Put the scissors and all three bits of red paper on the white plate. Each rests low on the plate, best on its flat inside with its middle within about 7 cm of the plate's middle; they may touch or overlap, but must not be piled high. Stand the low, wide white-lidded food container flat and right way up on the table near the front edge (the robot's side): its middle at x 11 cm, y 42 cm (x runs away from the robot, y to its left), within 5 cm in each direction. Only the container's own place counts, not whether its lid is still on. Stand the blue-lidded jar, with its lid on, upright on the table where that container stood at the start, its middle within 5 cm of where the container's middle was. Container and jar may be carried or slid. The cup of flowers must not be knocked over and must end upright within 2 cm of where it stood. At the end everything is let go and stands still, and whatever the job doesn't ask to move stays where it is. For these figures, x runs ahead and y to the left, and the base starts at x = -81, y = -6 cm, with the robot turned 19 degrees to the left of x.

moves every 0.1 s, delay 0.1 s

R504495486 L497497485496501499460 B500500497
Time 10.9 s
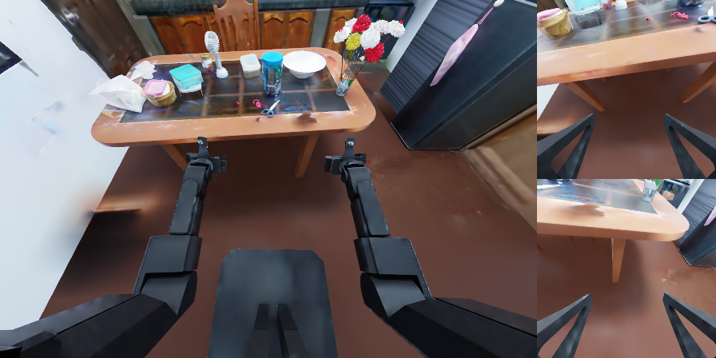C560 R580624350511552585599483497100e584603230 L444625352493552585599512501099e436603233

R505494471498499502500 L494495470491501499460
R509491465 L490489466492500499460
R514490465499500500500 L487489465492500499474
R514485466 L490488464492501499490
R513484464500500501500 L489487461492501500500
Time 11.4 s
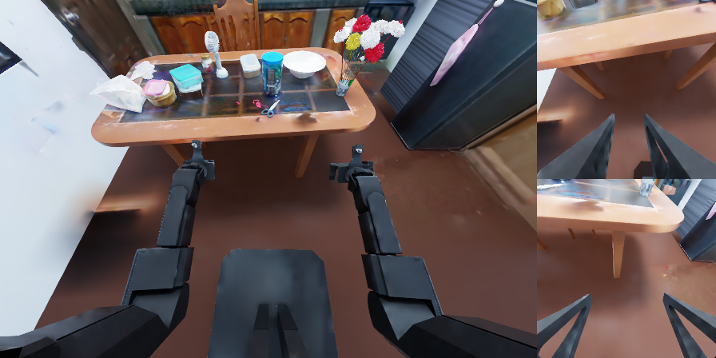C560 R583621337510554584599487497100e586603219 L441623338496566575599510497040e433603226

R510489473 L491491472494500500500
R510489474 L492490473494500499500
R510488469499499501500 L492490468492501498500
R513487461 L488488460491501500500
R511490472 L490491471494500500500
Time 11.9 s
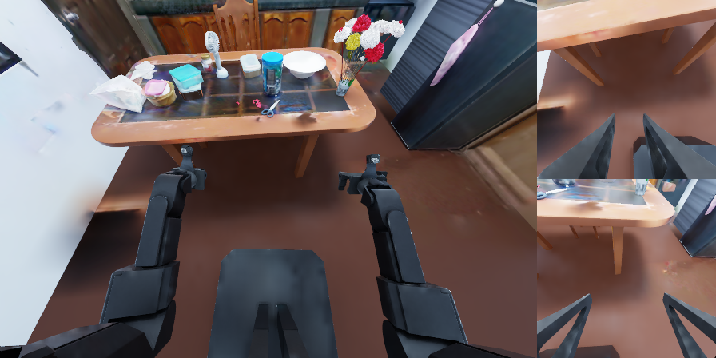C560 R587617322509556583599490497100e589601206 L437620322498578563600508494040e428601217

R508488475500499500500 L493489474495501499500
R508487471499499501500 L493491468491501499500
R513487462499500500500 L487490460490501501500
R509491472 L492491473494501500500
R507489474499499500500 L492490473494501500500
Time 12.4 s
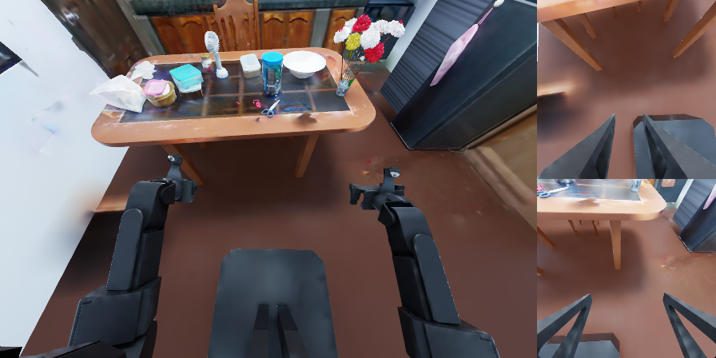C560 R590614309508557582600492496100e591596193 L434617310500585553599506492040e422597209

R508486470 L493491467491501498500e477483481
R512485462499499500500 L489490460490501500500e469477476
R508491472 L491492471493502502500
R508489475 L497492473494502500500
R508486472500498500500 L496491467491501498500e473475482
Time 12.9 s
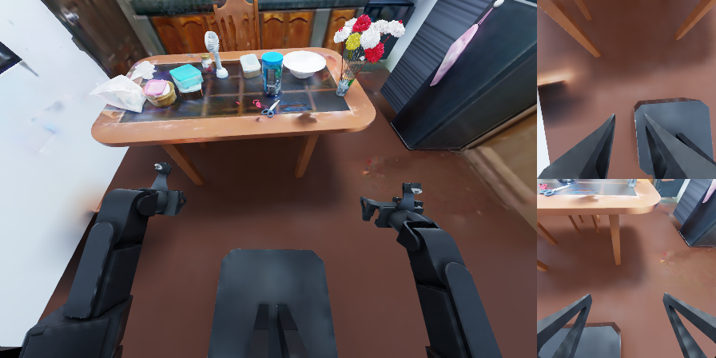C560 R593610296506557582600495496100e593588178 L431614296502592539599502488040e411589201

R511488461497499500500 L491490459489501499500e463465478
R508490473 L491491471493503502500
R506488475499498500500 L501496487
R506486471 L504499495e483485501
R511488463498499499500 L503500496e477480504
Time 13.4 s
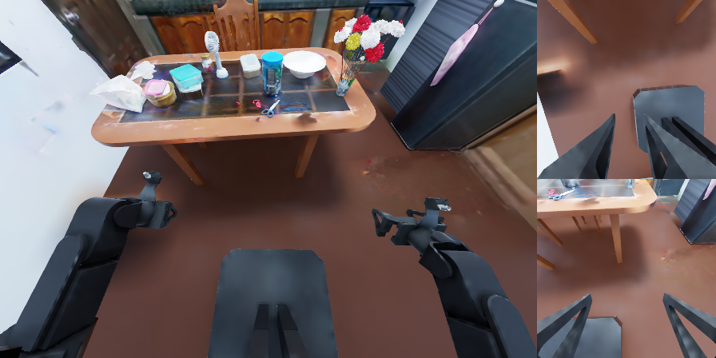C560 R597606283504559581600498497100e594579167 L428611286503595532599501489040e403581197

R506492474 L502500493497504502500
R504491481 L505500495
R503491483499498501500 L507501495e485485505
R504493480 L504501497e478479508
R504493484 L499500495498503502500
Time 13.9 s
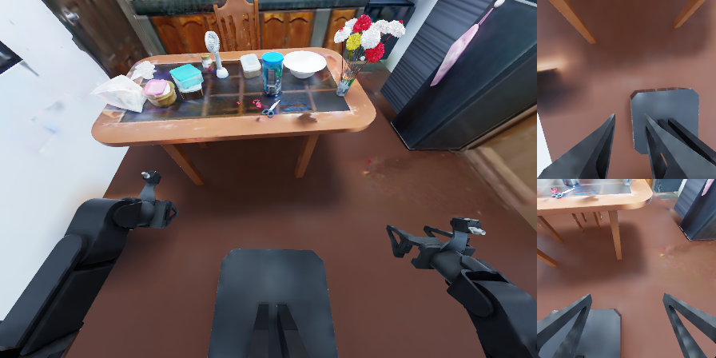C560 R600603270503561579600499496100e594567155 L429611285503595530599501488040e396575199

R502493488
R500494490 Le484484508
R500495491 Le479479511
R500495492499499501500 L497500498499502503500
R500495491
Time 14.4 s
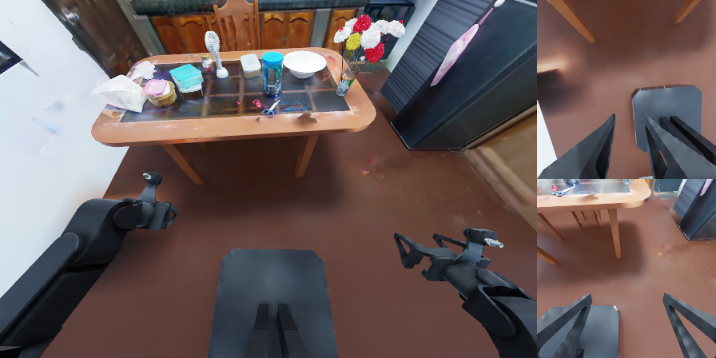C560 R601601266503561579600500496100e594561151 L428611285502595530599502487040e389569202

R500495492 Le487486509
R499496494 Le484482511
R498497496 L498499498
R498497498e496499498 L498498501
R498497498e496500498
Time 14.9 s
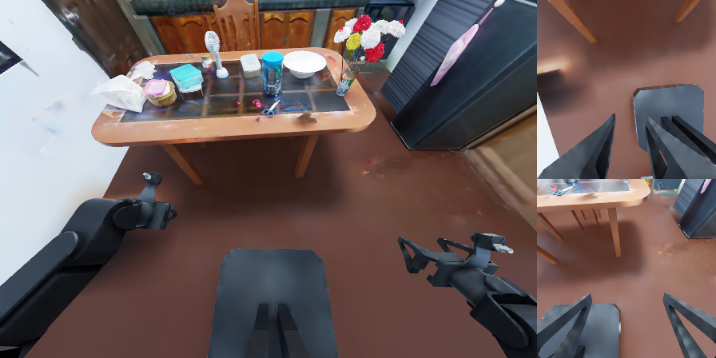C560 R602601264502562579600499497100e594559149 L428611285502595530599502487040e386565204

R499497499
R497498499
R498498500
R498499499
hold
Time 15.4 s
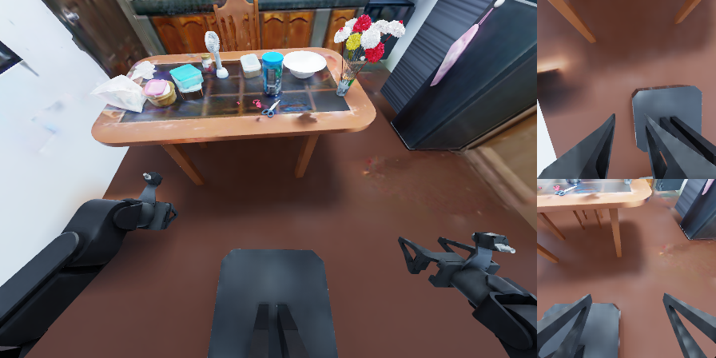C560 R602600264502562579600499498100e594559149 L428611285503595530599501488040e385565204

hold
hold
B505499500
B510498500
B515497500
B519496500
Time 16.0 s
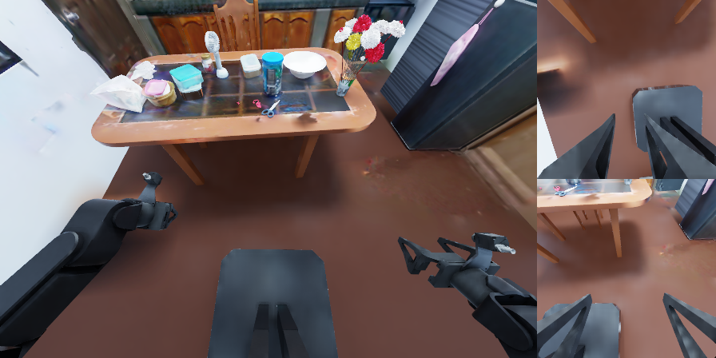C560 R601600264502561579600499498100e594559150 L428611285503595530599501488040e385564206

B520496500
B520495500
B520495500
B520495500
B521495500
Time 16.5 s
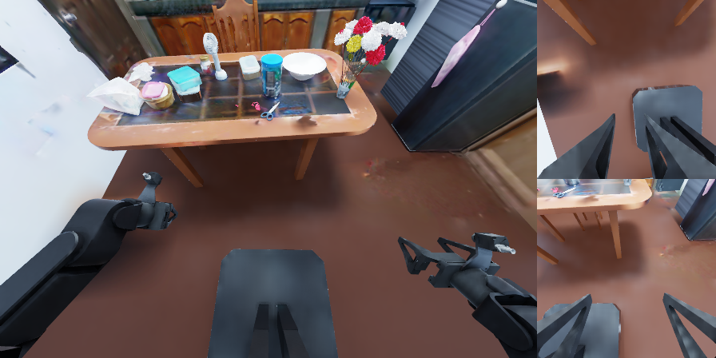C560 R598602270502561579600499498100e590561155 L425613290503595530599501488040e382567210

B521495500
B521495500
B521495500
B520495500
B520495500
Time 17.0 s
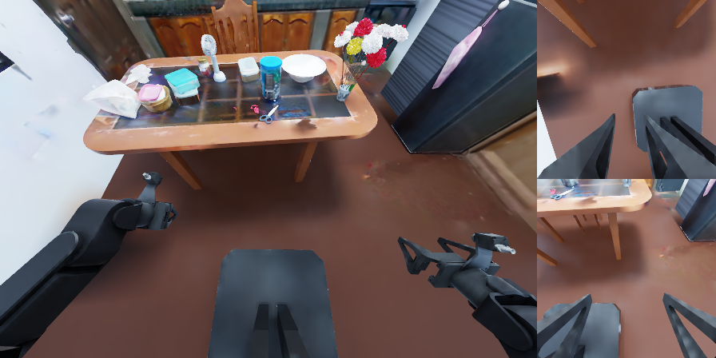C560 R596604266502561579600499498100e589563151 L423615287503595530599501488040e380568206

B520495500
B520495500
B520495500
B520495500
B521496500
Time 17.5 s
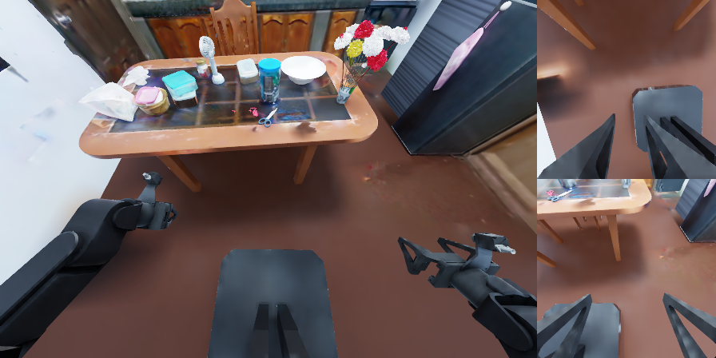C560 R598603266502562579600499498100e590562151 L425614286503595530599501488040e382567206

B521496500
B521496500
B521495500
B520495500
B520495500
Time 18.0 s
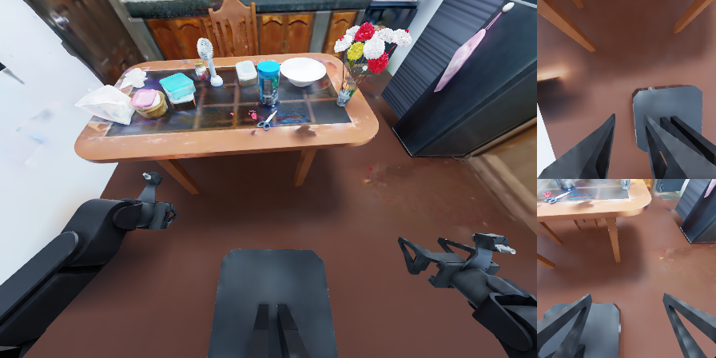C560 R599603267501562579600499499100e592562152 L426614286502595530599501489040e384567205

B520495500
B520495500
B520495500
B520495500
B521495500
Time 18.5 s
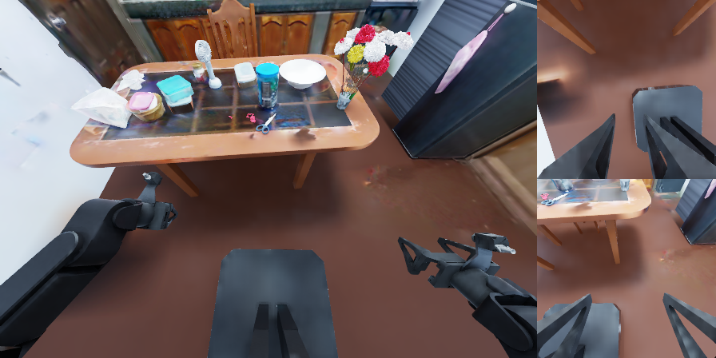C560 R599603269501562579600499499100e592562154 L426614288503595530599501489040e383568208

B521495500
B521495500
B521495500
B520495500
B520495500
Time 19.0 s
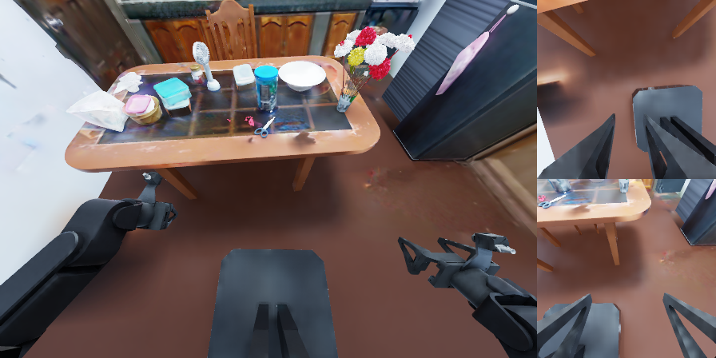C560 R597605266501562579600499499100e590564152 L424616286503595530599501489040e381570206

B520495500
B520495500
B520495500
B520495500
B521495500
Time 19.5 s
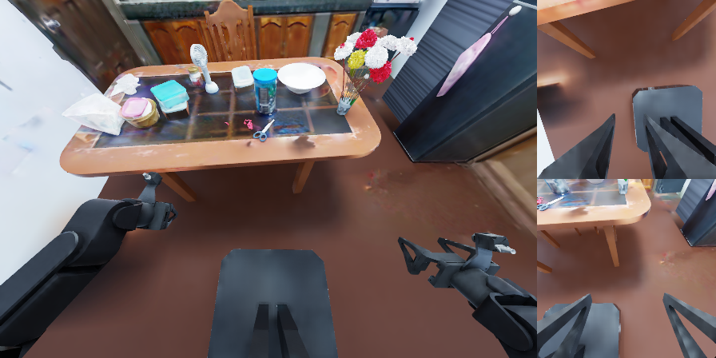C561 R593606268501562579600499500100e586564154 L419617286502595530599501489040e377570206

B521496500
B521496500
B520496500
B520495500
B520495500
